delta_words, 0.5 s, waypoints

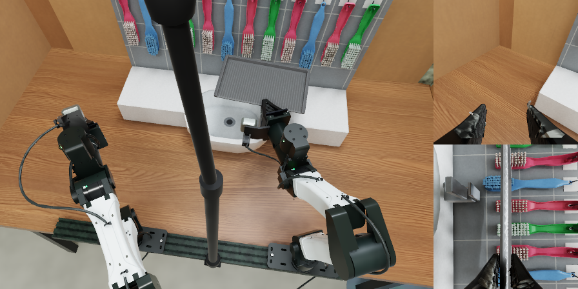R 136 721 564, -27 0 96, 2 -100 1, 7. L -371 696 478, -44 26 86, 89 0 45, 40. Camera 981, 0 86 51, 100 0 0

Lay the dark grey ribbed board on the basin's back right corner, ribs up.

R right 99 down 33 near 17 tipnear 5 ccw 4 close 7 L right 0 open 1
